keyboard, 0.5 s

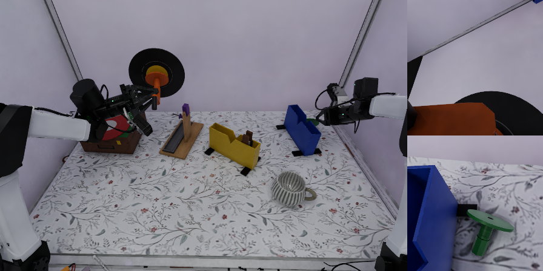R 456 540 720, -24 67 70, 97 12 21, 47. L -156 356 614, 93 -13 34, -5 88 46, 20. Camera 654, -1 65 76, 100 2 0

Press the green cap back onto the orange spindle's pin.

R> d1 f21 w4 i2 q1 j1 x1 L> x20
